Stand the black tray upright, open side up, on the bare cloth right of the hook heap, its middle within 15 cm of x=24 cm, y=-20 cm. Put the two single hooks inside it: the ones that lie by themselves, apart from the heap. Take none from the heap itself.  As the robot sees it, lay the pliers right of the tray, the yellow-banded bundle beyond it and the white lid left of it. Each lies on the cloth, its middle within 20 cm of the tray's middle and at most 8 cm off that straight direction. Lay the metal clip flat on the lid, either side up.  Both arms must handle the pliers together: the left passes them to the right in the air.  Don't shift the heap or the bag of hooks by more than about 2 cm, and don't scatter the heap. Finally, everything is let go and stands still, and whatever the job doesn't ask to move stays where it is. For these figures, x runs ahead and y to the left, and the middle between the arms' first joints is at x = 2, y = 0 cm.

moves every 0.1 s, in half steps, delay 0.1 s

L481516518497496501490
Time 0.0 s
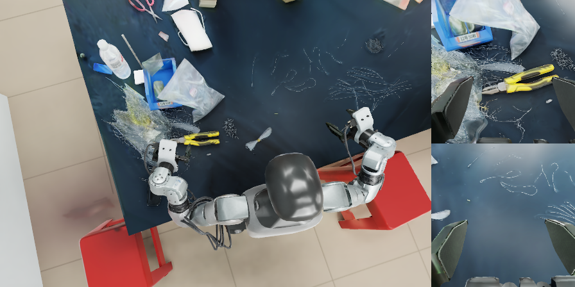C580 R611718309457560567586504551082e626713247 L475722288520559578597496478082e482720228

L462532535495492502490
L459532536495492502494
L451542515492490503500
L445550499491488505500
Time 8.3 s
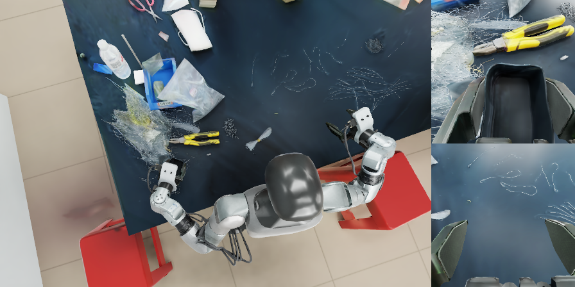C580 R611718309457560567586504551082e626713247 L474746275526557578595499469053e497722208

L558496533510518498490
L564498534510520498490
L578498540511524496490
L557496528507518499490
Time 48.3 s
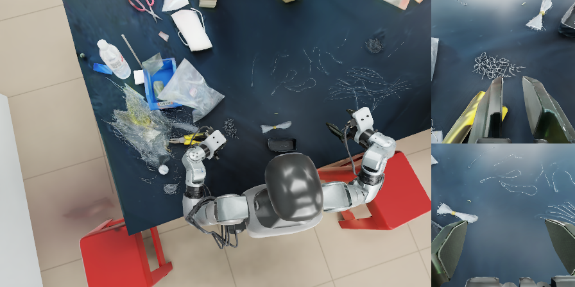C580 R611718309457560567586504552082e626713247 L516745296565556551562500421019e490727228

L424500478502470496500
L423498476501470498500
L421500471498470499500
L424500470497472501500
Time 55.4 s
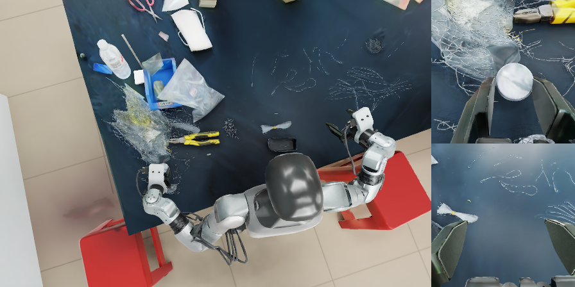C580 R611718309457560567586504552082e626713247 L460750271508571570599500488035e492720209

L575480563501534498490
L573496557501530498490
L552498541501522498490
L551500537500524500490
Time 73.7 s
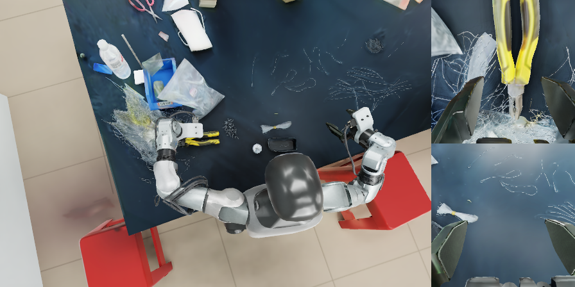C580 R611718309457560567586504552082e626713247 L480751298525597500504499400059e474692252

L489500495
L491500496
L494500495
L495500496
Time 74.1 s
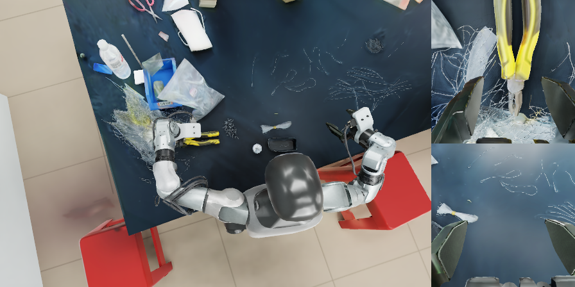C580 R611718309457560567586504552082e626713247 L479751297525597500505499400059e474693252

L495500496
L495500496
L496500498
hold
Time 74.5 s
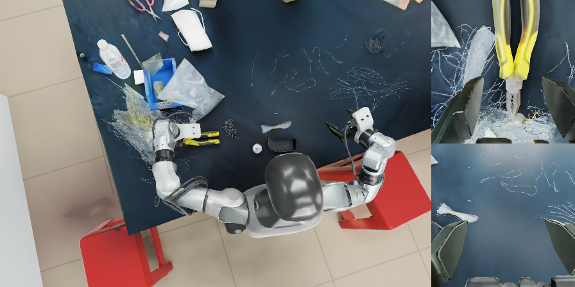C580 R611718309457560567586504552082e626713247 L479751297526597500506499400059e474693251

hold
hold
hold
L497514497
L497526492
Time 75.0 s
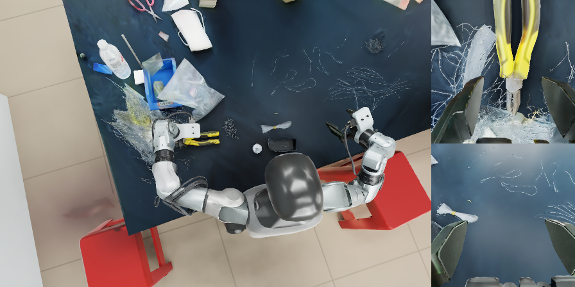C580 R611718309457560567586504552082e626713247 L478751297526596501507499400059e474693251

L499532493
L501528494
L500520496
L499516497
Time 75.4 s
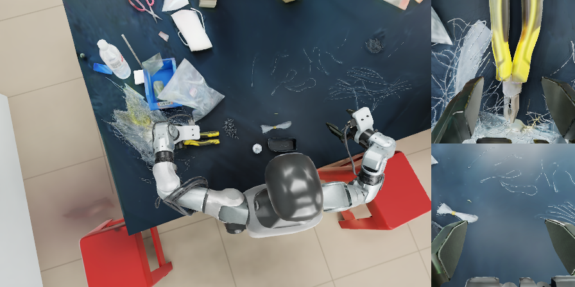C580 R611718309457560567586504552082e626713247 L478755296527596501508499400059e474694251

L499518497
L499520497
L499518497
L501518498
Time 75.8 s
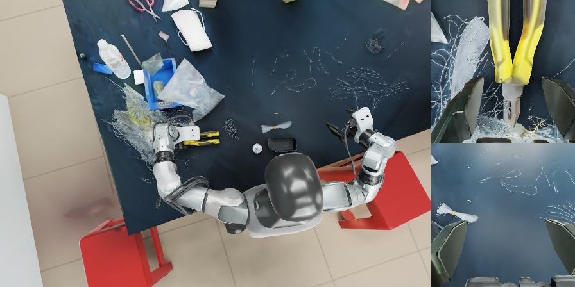C580 R611718309457560567586504552082e626713247 L478758296527596501508499400059e474696252

L502518496
L500514496
L500508496
L501504498
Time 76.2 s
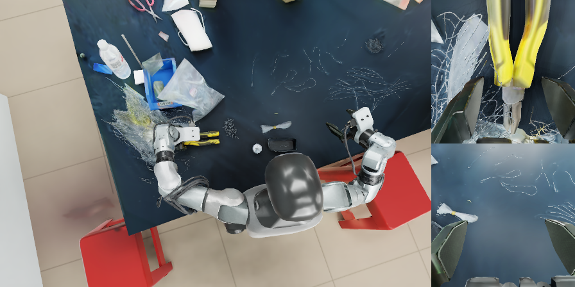C580 R611718309457560567586504552082e626713247 L478760296527596501508499400059e474697252

L501504498
L502504496
L502504496
L501504498
hold
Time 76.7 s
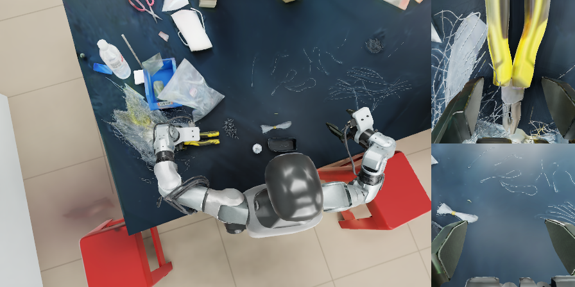C580 R611718309457560567586504552082e626713247 L478760295527596501507499400059e474697252

hold
hold
hold
L502498501500500500460
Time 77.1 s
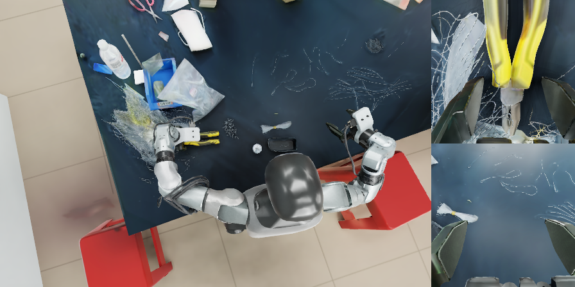C580 R611718309457560567586504552082e626713247 L478760295526596500507499400059e474697252

L502498501500500500460
L500500500500500500460
L498500499500500500464
L500500500500500500464
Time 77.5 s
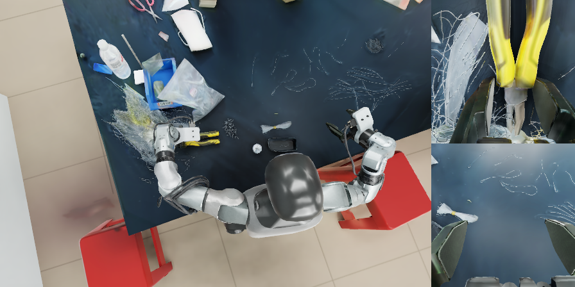C580 R611718309457560567586504552082e626713247 L478760296526596501507499400037e474697252

L502500501500502500464
hold
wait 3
R473508501498484499500 L500470500
R445518501499468497500 L502442501
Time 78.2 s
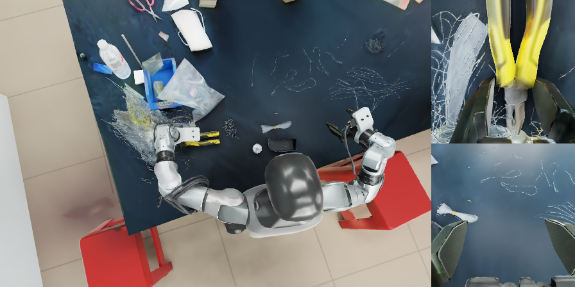C580 R610719309456560567585504552082e626713247 L478760295526597500506499400037e474696252

R429522501497460497500 L519424506
R429522501498460499500 L545424516
R443518500498466499500 L548438515
R445518499498468499500e504490511 L561458517
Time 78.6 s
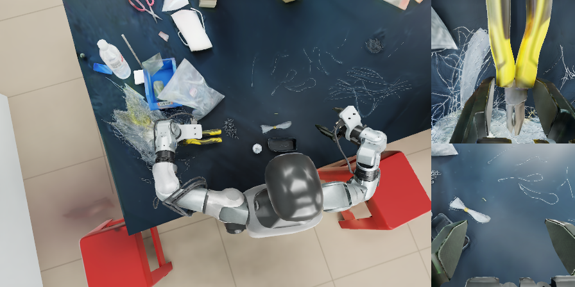C580 R601722310445561557573502568082e625714249 L481749296525597500506498400037e473691251

R444518498496466498500e507488514 L570474519
R443516500498468499500 L576482522503496497490
R443518500498468499500 L578486522
R443518500498468499500 L579488525
